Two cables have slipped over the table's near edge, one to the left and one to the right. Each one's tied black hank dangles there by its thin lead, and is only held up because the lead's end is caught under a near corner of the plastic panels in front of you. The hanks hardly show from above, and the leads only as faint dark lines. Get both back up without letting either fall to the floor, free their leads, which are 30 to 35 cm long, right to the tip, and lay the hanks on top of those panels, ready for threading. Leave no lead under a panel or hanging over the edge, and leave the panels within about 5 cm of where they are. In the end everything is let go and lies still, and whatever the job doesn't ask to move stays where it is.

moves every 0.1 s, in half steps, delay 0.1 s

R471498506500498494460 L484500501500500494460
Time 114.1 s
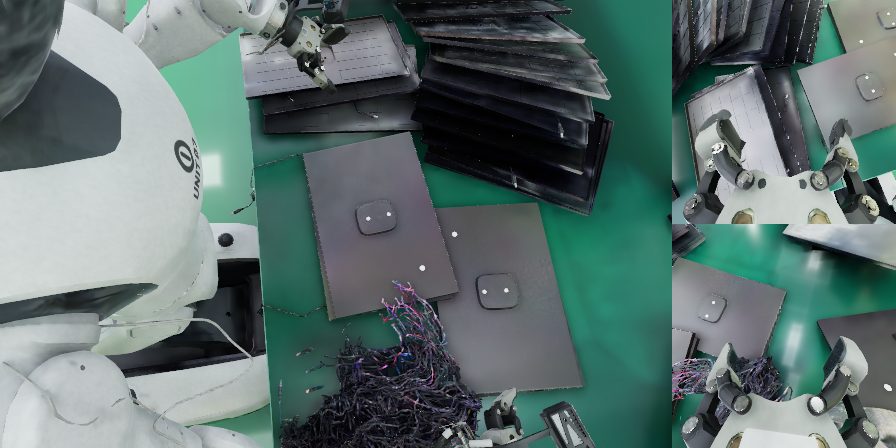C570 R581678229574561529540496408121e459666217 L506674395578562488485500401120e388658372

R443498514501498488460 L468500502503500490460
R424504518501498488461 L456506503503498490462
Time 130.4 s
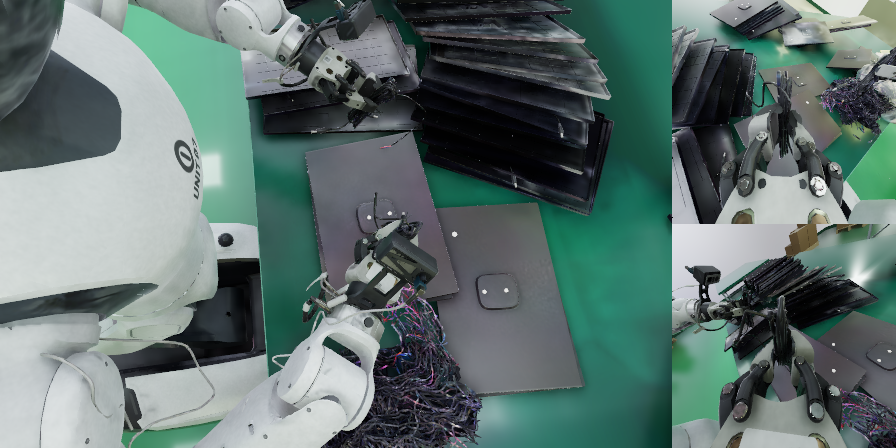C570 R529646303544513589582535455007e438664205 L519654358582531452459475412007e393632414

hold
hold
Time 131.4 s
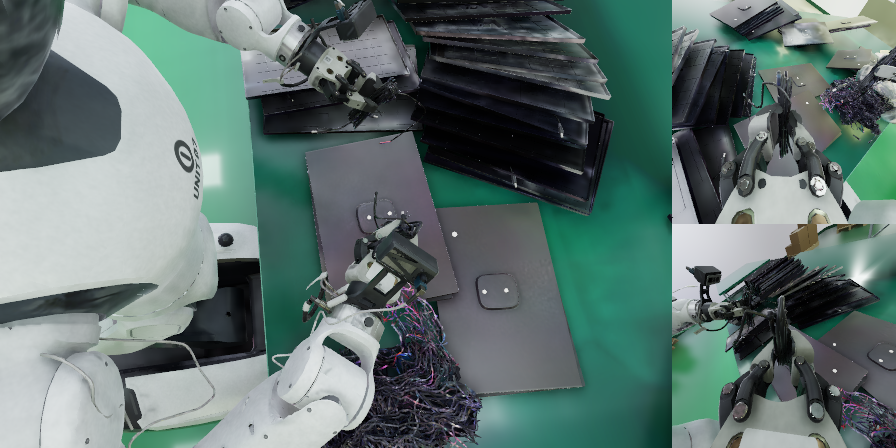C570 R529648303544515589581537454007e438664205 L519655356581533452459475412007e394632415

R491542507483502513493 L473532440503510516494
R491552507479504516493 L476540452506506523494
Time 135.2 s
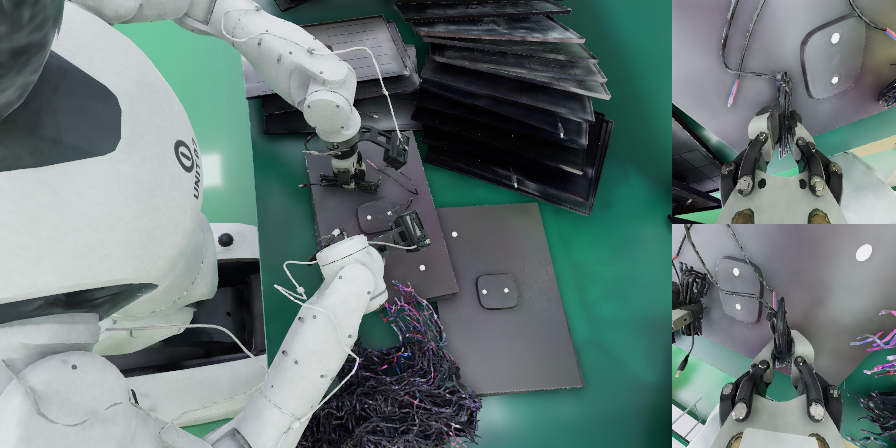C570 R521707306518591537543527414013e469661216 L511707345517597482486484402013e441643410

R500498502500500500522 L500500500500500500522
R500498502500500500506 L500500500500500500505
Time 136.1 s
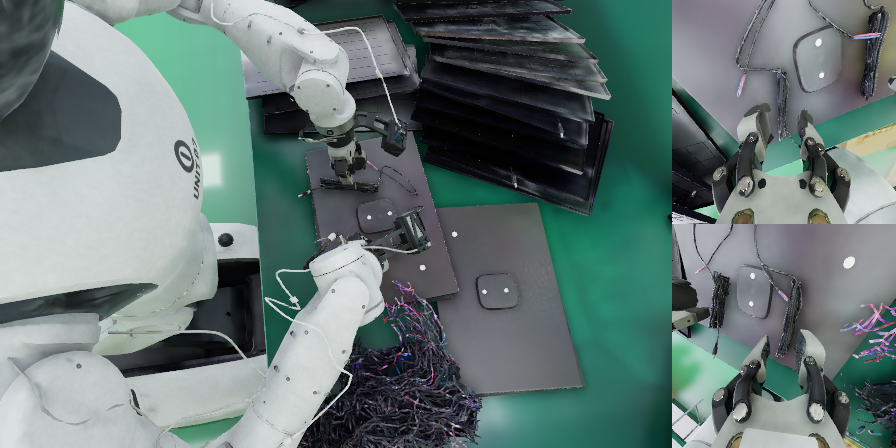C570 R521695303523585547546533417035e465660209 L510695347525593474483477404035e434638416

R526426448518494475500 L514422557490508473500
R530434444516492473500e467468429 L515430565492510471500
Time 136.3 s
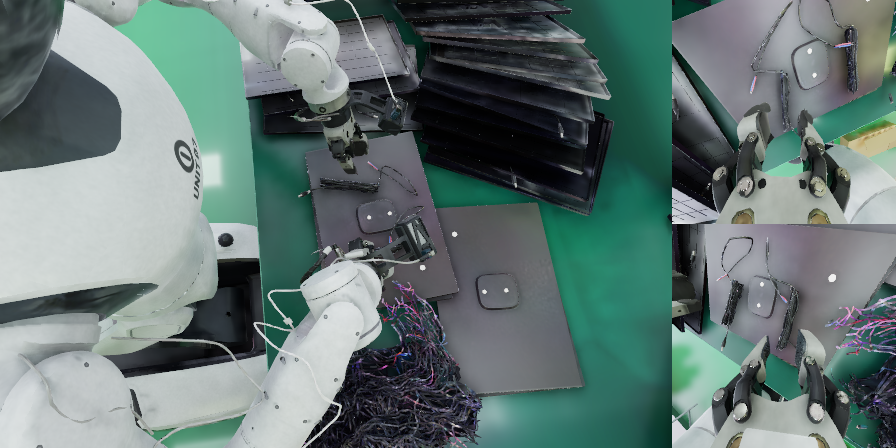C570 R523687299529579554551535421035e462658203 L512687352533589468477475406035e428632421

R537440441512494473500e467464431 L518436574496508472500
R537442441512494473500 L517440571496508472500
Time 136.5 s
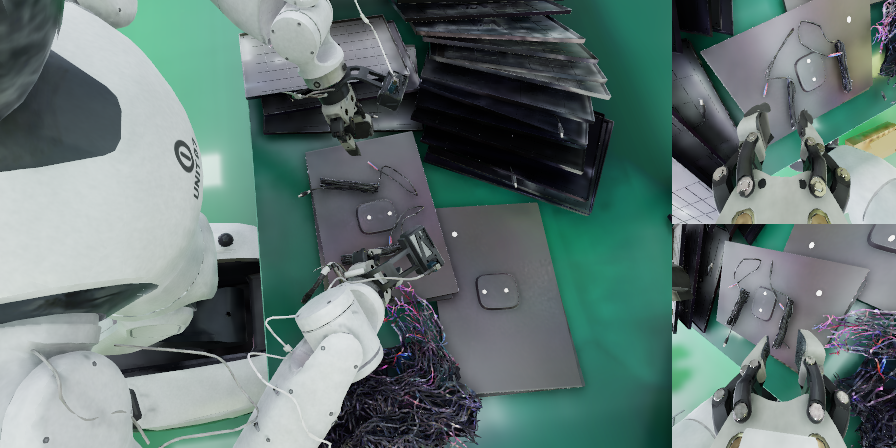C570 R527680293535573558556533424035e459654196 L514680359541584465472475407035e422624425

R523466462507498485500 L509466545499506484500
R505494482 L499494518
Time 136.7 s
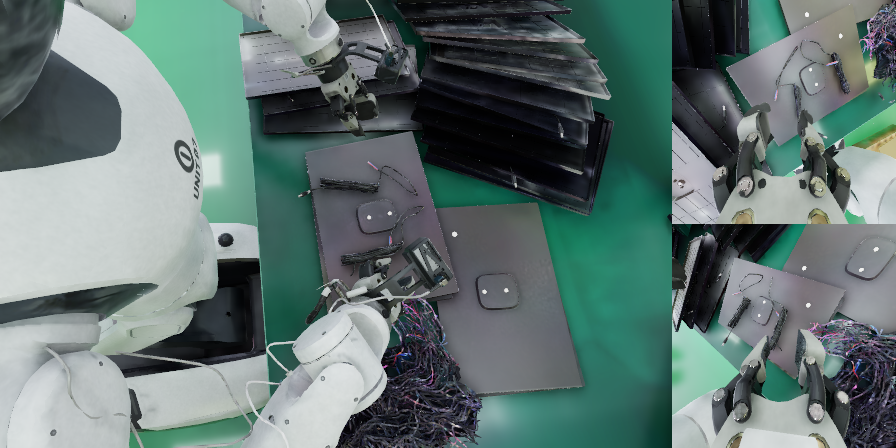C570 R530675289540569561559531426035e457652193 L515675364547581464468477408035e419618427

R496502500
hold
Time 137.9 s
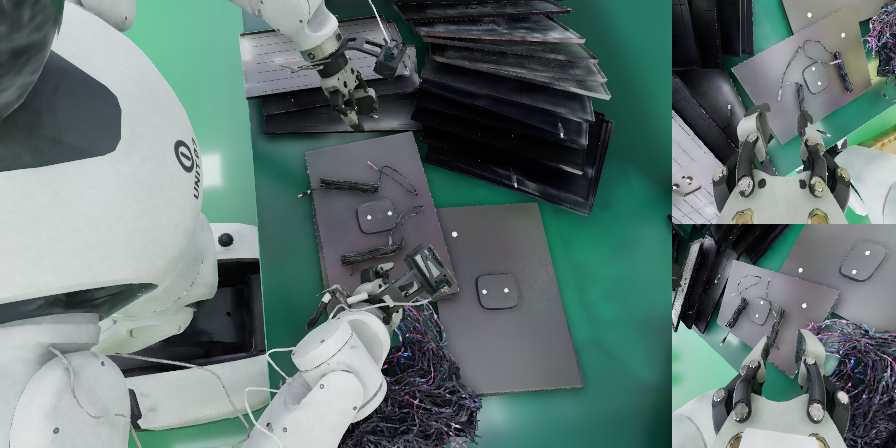C570 R530676289539569561559532426035e456652192 L515676364546581464468477408035e418617428

hold
hold
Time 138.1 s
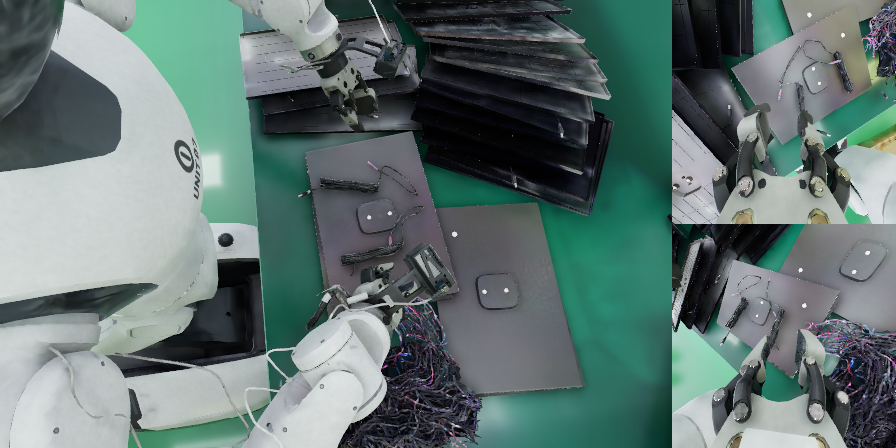C570 R530676289539569561559532426035e456652192 L515676364546581464468477408035e418617428

done
